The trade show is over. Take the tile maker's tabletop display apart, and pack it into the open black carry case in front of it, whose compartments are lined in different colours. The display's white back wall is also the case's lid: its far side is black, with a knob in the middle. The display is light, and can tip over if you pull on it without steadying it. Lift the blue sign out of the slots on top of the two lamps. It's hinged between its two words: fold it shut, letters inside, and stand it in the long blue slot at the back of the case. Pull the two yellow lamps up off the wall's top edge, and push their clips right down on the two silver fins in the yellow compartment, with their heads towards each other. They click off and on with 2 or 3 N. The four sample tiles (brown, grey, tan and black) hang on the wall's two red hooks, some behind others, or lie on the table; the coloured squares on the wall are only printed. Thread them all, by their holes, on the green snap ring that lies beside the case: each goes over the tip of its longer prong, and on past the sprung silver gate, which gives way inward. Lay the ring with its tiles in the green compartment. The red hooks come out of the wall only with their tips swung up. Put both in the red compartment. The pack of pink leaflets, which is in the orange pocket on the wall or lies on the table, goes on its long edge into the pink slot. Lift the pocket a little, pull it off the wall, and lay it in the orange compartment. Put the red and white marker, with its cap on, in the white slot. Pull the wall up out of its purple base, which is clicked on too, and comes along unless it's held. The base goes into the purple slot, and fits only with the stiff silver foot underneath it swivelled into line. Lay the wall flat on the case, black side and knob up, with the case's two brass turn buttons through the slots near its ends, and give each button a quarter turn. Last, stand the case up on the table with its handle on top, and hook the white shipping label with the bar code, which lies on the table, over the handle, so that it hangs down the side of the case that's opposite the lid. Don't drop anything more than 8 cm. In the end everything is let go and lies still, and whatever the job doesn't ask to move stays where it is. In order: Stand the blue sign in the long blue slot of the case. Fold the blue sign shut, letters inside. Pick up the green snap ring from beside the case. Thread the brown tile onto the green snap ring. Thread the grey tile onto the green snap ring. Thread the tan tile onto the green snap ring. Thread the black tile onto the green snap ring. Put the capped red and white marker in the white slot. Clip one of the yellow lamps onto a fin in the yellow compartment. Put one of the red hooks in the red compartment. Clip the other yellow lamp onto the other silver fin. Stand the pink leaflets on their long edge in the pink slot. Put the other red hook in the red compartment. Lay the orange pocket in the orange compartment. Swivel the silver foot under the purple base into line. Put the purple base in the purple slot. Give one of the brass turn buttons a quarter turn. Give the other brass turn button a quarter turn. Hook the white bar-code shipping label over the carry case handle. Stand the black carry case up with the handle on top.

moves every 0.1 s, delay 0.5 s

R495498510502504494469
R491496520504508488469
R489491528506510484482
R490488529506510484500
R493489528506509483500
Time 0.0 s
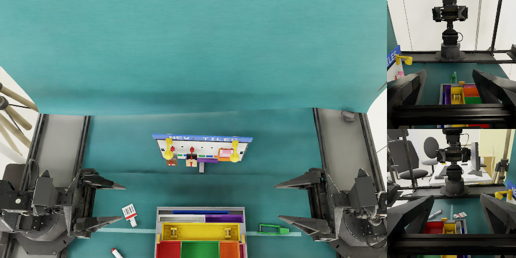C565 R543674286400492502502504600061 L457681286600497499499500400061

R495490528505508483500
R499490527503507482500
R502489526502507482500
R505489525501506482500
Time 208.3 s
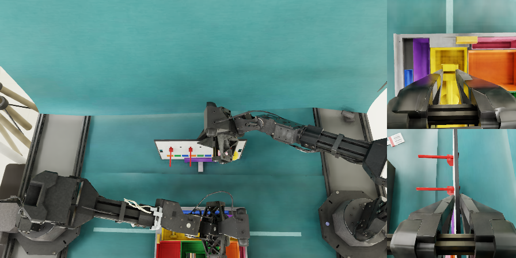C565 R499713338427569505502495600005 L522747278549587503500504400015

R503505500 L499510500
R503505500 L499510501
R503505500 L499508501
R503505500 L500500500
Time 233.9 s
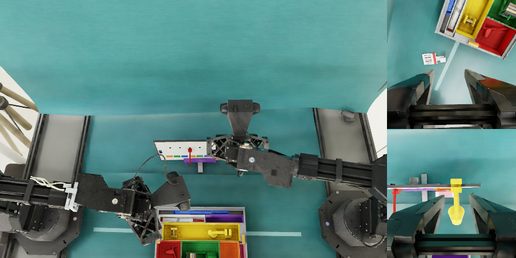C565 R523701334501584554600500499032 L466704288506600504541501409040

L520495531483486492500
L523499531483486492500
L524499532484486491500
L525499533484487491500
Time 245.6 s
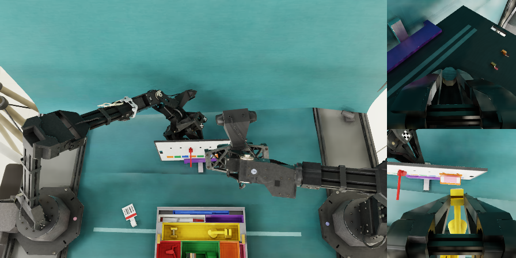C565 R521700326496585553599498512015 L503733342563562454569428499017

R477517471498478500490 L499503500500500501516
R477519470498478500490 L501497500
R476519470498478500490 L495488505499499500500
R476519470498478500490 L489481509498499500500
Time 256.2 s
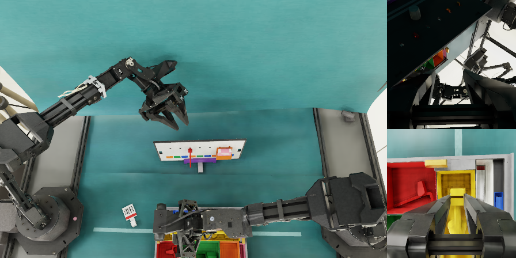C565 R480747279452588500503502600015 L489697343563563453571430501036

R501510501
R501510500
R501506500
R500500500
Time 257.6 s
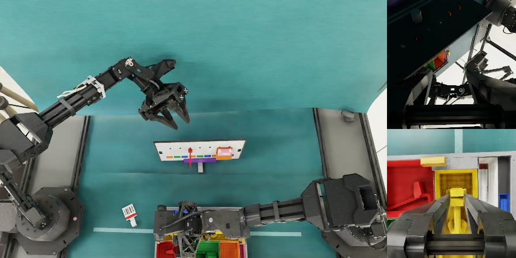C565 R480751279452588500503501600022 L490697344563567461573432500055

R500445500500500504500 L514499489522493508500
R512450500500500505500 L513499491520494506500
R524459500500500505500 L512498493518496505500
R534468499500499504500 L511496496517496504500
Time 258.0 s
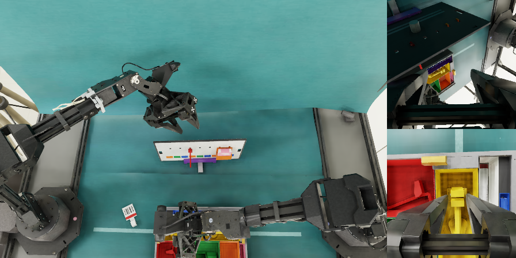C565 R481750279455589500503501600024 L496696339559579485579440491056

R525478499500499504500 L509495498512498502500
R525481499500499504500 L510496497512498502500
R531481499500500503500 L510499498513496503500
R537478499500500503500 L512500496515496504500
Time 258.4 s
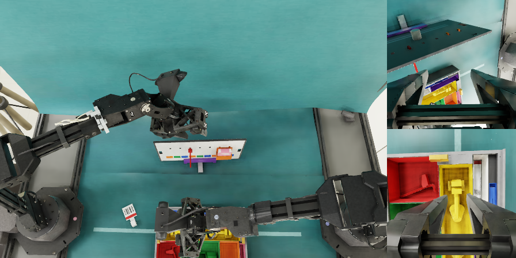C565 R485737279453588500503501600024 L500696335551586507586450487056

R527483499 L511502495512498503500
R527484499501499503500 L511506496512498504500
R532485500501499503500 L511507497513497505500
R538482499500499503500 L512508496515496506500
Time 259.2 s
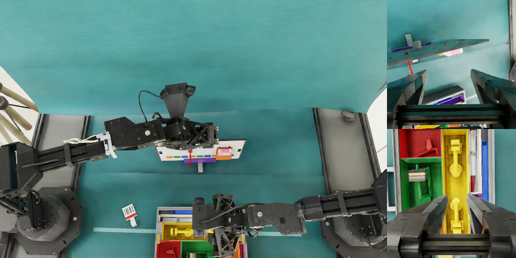C565 R507726279450587500502501600024 L504696333542584534591460486056

R528490499 L511508495512498504500
R528491500 L511510495512498504500
R533490500501500501500 L511511497513496505500
R538487500 L512513496515495506500
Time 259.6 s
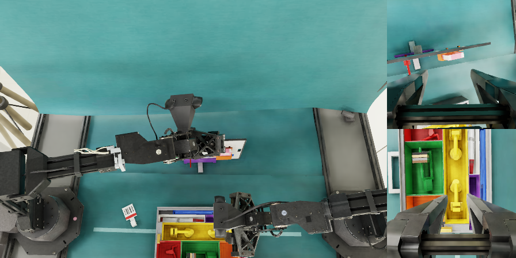C565 R517721279448585500502501600024 L506698331536581546593466486056

R528492499 L511510494512498504500
R528493500501499501500 L511510494512498504500
R533492500 L511511495514497504500
R538489499 L511515495516496505500
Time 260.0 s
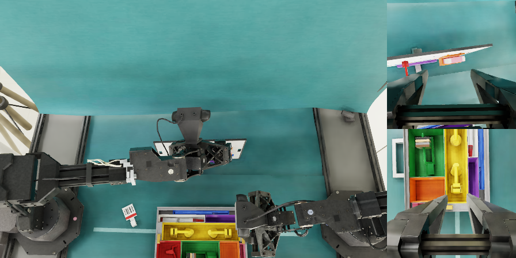C565 R528716279446584500503501600024 L508701330530576558595473487056

R527493499500499500500 L510511494512498504500
R527494500 L510509494512498504500
R532493500501500500500 L511510495514496504500
R538490499 L512513494516496504500
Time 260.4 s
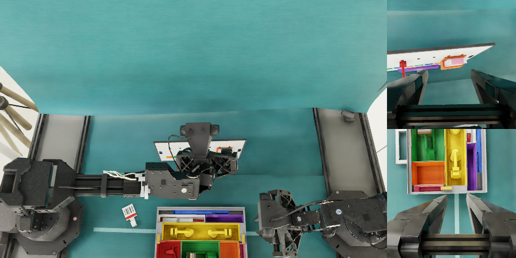C565 R539712278444583501502501600024 L511705328522570568597479489056

R527495499 L510509493512498503500
R513500500 L512511491515497504500
R503505501 L514516490519494505500
R500506501 L515521490522493507500
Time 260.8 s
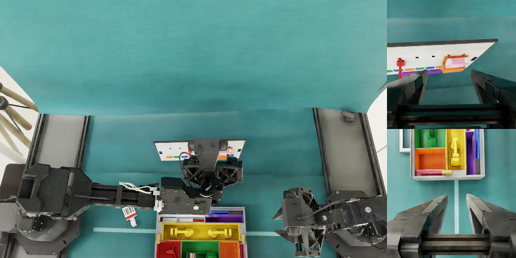C565 R550707278443582500503501600024 L513709326515562577599486492056

R499505501 L515520491521494506500
R499505500 L512513494517496504500
R499505500 L507507503511498502500
R499504501 L505502508507499500500
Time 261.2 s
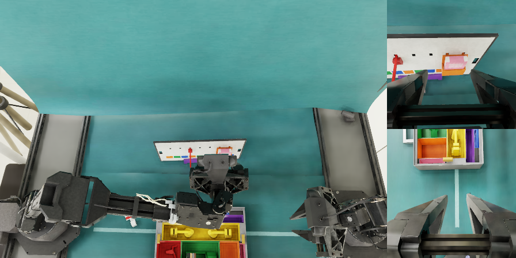C565 R557704278442581500502501600024 L516715324506550587600492497056

R499503500 L504501510505500499500
L503501511504500499500
L503501511504500499500
L502502510504500500500
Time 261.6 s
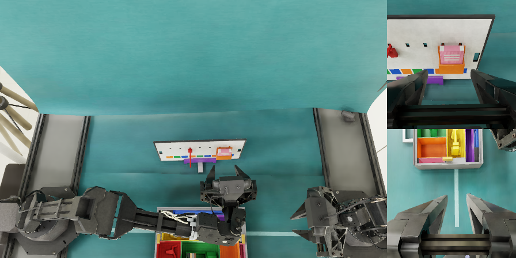C565 R557705278442582501502501600024 L519722322498534594600500502056

L502502510504500500500
L502502510504500500500
L502501508504500500500
L502500504503501500500
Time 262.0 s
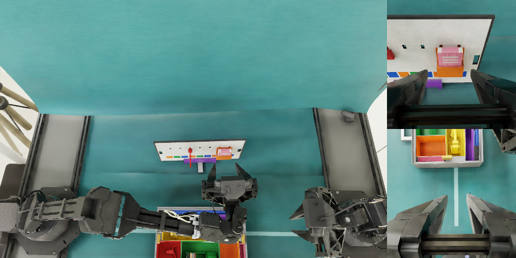C565 R557705278443582501502500600024 L520723325497533594600499503056

L502498503503501500500
L502498502503501500500
L501498502503500500500
L501498502503500499500
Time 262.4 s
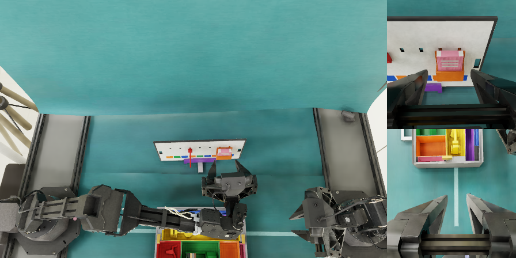C565 R557705278443582501502500600024 L520724328497532595600500503056

hold
hold
hold
hold
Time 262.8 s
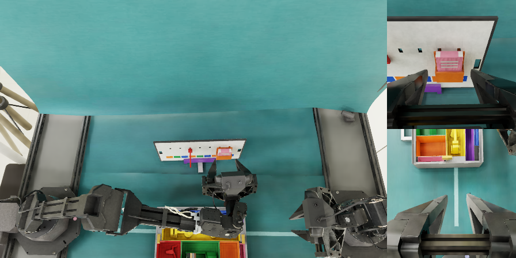C565 R557705278443582501502500600024 L520724328497531595600500503056

hold
hold
L500502507500500501496
L500504513
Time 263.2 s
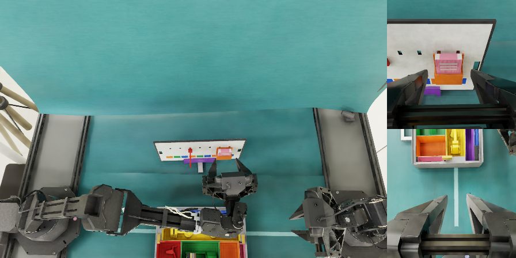C565 R557705278443582501502500600024 L520723328497530595600499503056

L499505518
L498507520
L498506515
L499504509
L500503503
L501502501
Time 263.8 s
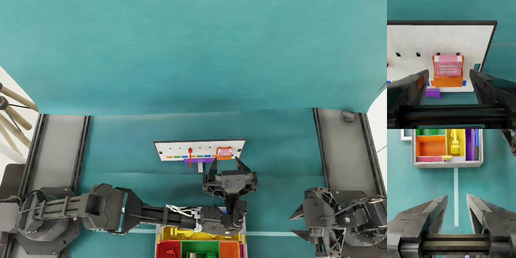C565 R557705278443582501502500600024 L520724332497529596600499503053

hold
hold
hold
hold
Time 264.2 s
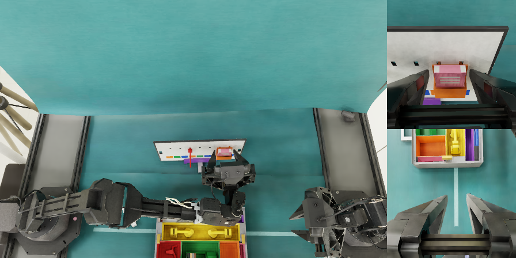C565 R557705278443582501502500600024 L520726336497529595600500504053

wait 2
L499500500500501500476
L499500500500500500476
L500498500500500500486
L500498500500500500491
L500497500500500499491
L500497500500500499491
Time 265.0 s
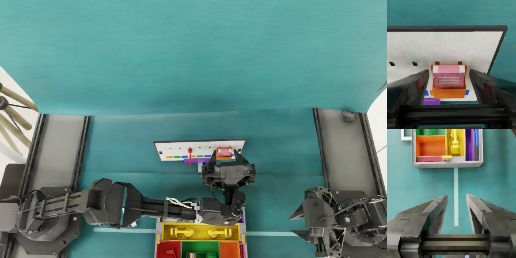C565 R557705278443582501502500600024 L520726336497529596600500503043

L500497500
L500497500
L500497500
L500498499
L500492499
L501487499
L501482499
L501479499
L502474498
L501470498
L502468495
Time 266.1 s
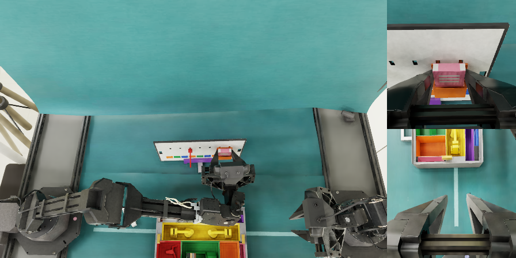C565 R557705278443582501502500600024 L520726336497529596600500503038

L502468493
L502474479
L502480465500501500490
L504487457503505506490
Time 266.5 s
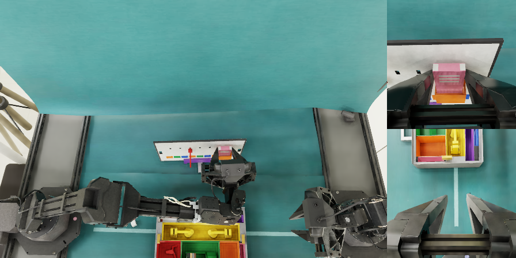C565 R557705278443582501502500600024 L520720336497529596600501503038

L504492457505509511490
L503497465508510515490
L500500473509510517490
L500501476510510517490
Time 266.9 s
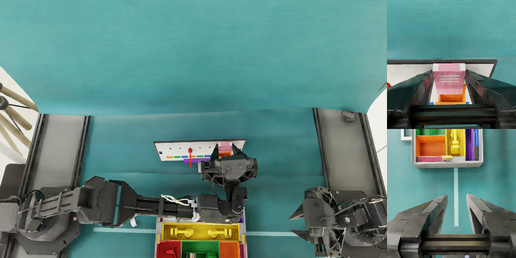C565 R557705278443582501502500600024 L519712333495529596600501505038

L500502477509510517490
L500501476509511518490
L501500475509511518490
L501500475510511517490
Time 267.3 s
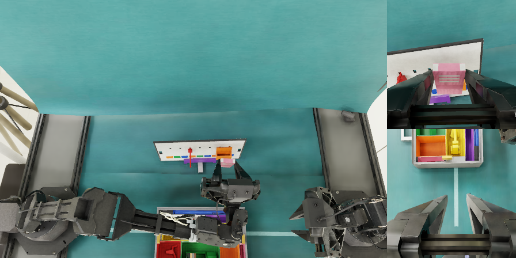C565 R557705278443582501502500600024 L520711321501521598598518495038

L501501475510511517490
R491499503497505496507 L501501475509511517490
R482498505494510491508 L501502474509511517490
R476496508492515488500 L500501475509511517490
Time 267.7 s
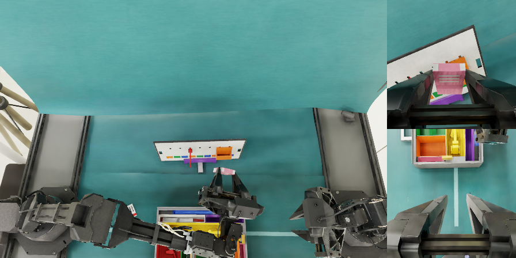C565 R557705278443582501502500600024 L520713315509512599590541487038

R474493508492516487500 L500502474509511517490
R474493507491516487500 L501502474509511517490
R474492507491516487500 L500503475509511517490
R474492507491516488500 L500502475509511517490
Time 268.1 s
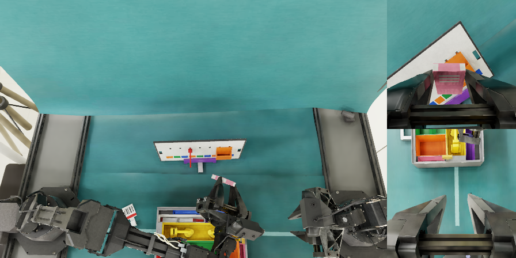C565 R555706279448585501507503600031 L520714308519504598577561483038

R474491507491516488500 L500502475509511517490
R474491507491516488500 L500503475509511517490
R475491507491516488500 L500504475509511517490
R476491507491516488500 L499503475509511517490
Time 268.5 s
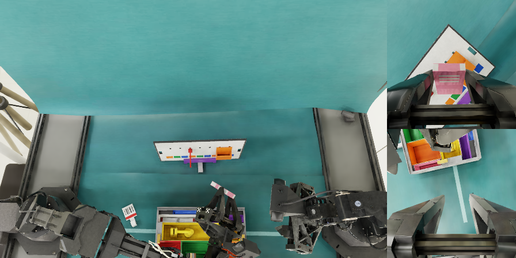C565 R546705281464593501526509596032 L520716301531498595559579482038

R475490507491516488500 L499503474509511516490
R475489507491516488500 L499504474509510516490
R476489507491516488500 L499505474509510517490
R476488507492515488500 L499504475508510517490
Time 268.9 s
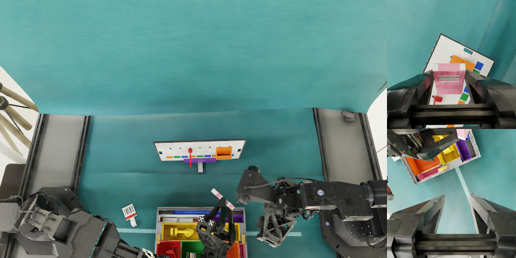C565 R537705284480598497545512588032 L520718294543496590538592486038

R476488507492515488500 L499504475508511517490
R476487507491515488500 L499503482505507510490
R476487507491516488500 L499502489502504504490
R478489506491516488500 L499500495
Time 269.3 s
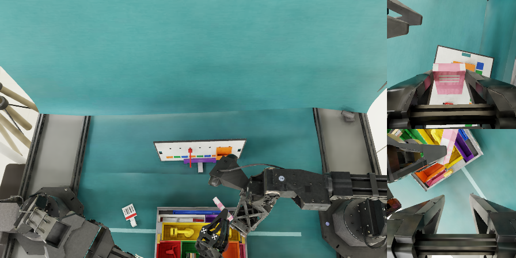C565 R528704286496599490563511577032 L519719286554497584515599494038

R480491504492514490500 L499499497
R487491502495509494500 L499500497
R495495499497505498500 L499500497
R500498497 L499500497
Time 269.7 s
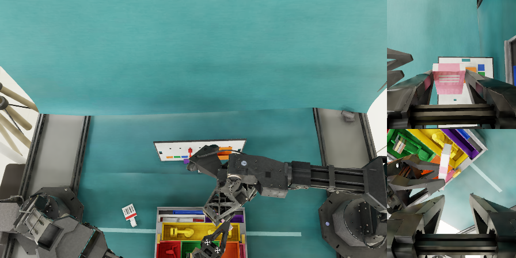C565 R518703288510597480578505563032 L519721281561499579501600500038

R502499497 L499500497
R504501496 L499500498
R504500496499501500500
R505499496
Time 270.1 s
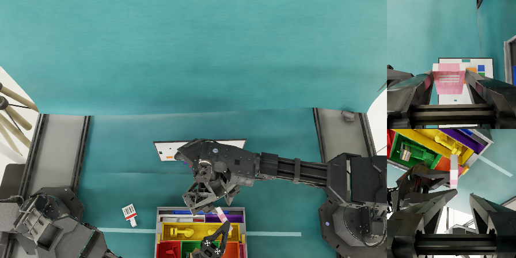C565 R513704289518594472585499552032 L520720281561499579500600500038

R504500495
R504500495499501500500
R504496495
R504494496
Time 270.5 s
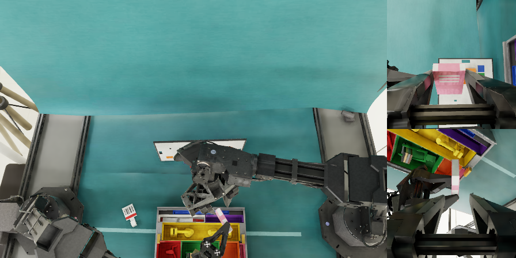C565 R512707289518594471586500551032 L519720280562499579500600500038

R504493496
R504492496
R504492497
R503492498
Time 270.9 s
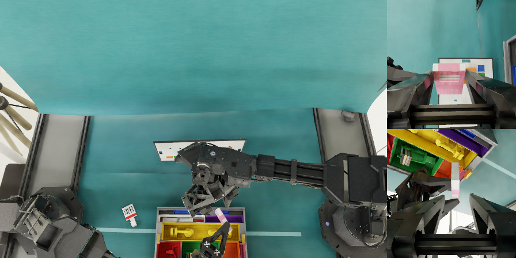C565 R512709289518594471586499550032 L519720280562499579500600500038

R502493498
R500495499
R500498500
hold
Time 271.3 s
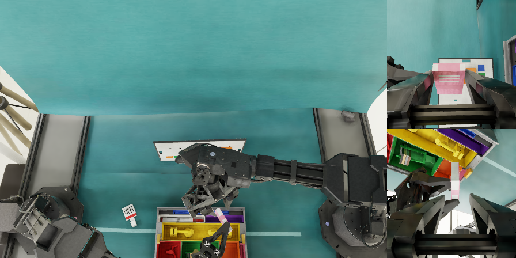C565 R513709288518594470587499550032 L519720280562499579501600500038

hold
hold
hold
hold
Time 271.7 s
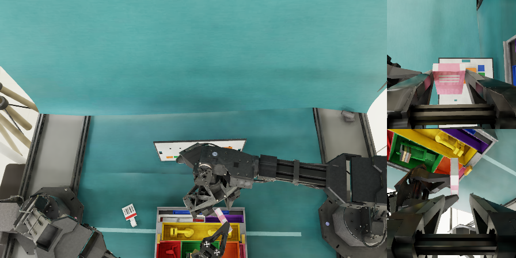C565 R513708288518594470587500550032 L519720280562499579501600500038

R501508497500500500494
R502516494500500500494
R503521492
R503522491
R502516493
R501510496
R501506498
R501504500
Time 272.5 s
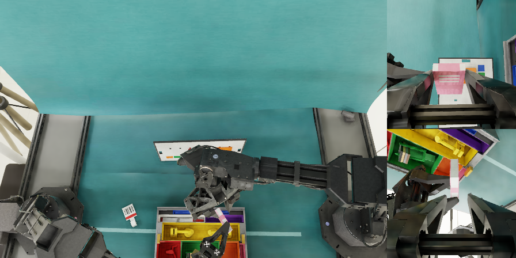C565 R514712286518594470587500550026 L519720280562499579500600500038

hold
hold
hold
hold
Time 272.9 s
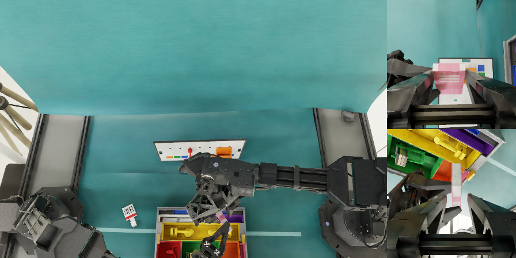C565 R515716284518594470587500550026 L519720280562499579500600500038

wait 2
R500500500500500500479
R500500500500500500479
R500500500500500500491
R500499501500500500495
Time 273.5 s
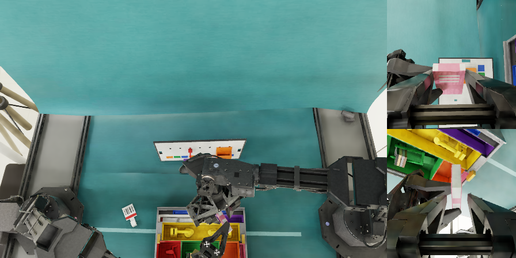C565 R515716284518594470587500550026 L519720280562499579500600500038

R500500500500500500495
R500500500500500500495
hold
hold
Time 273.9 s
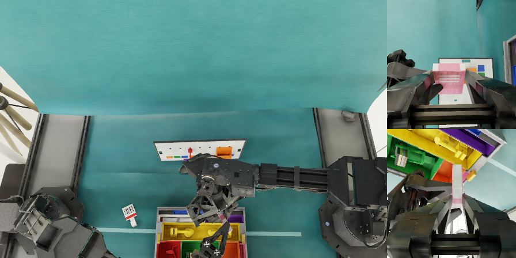C565 R515717284517594470587500550011 L519720280562499579500600500038

hold
hold
L500500500500500500517
L500500500500500500517
L500500500500500500512
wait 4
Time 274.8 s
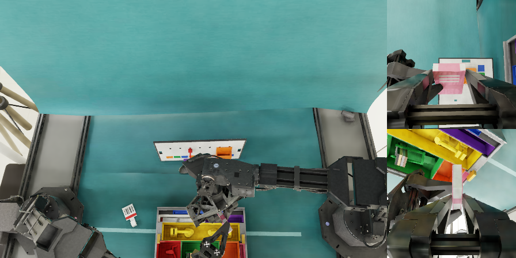C565 R515717284517594470587500550011 L519720280562499579500600500052

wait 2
L491500488
L481500477
L471495476496498499487
L465488480492497498487
L474489492493497499492
R505503493504505501490 L476486506490495499500
